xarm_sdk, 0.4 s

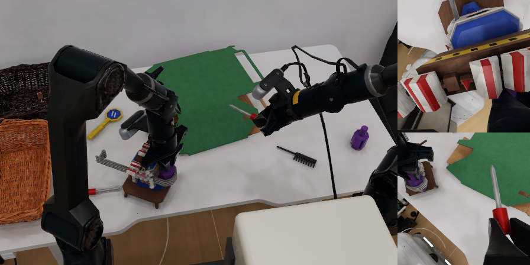R 227 -112 236, 46 43 -77, 68 -73 0, 16. L 224 118 118, -2 1 -100, 65 -76 -2, 17. Camera -399 157 989, 63 -12 -77, -19 -98 0
right.set_servo_cartesian([227.0, -112.0, 235.8, -179.7, -39.3, 42.6])
right.set_gripper_position(136)
left.set_servo_cartesian([223.6, 117.9, 118.5, -178.8, 0.7, 40.6])
left.set_gripper_position(143)

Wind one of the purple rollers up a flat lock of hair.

right.set_servo_cartesian([227.1, -111.9, 235.7, -179.7, -39.3, 42.5])
right.set_gripper_position(0)
left.set_servo_cartesian([219.8, 122.3, 116.6, -178.9, 0.5, 56.8])
left.set_gripper_position(0)
